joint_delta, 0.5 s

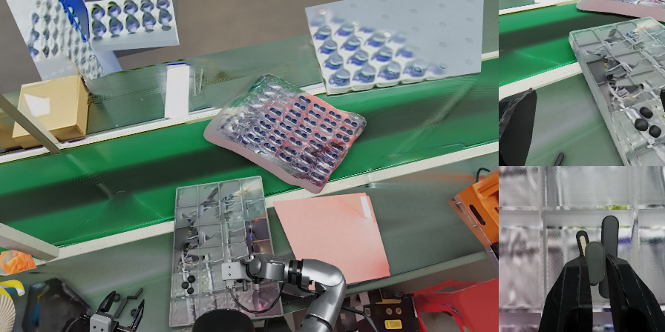R joints -68 -43 72 -18 47 52 22, 218 -2 57, -1 46 -89, 100 2 -1, 12. L joints 17 18 76 -40 -21 47 -79, 161 288 199, 91 -32 -27, -32 -95 4, 80. Camera 63 -43 1138, 45 -2 -90, -7 -100 -1

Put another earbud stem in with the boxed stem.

R523516525539465460502512
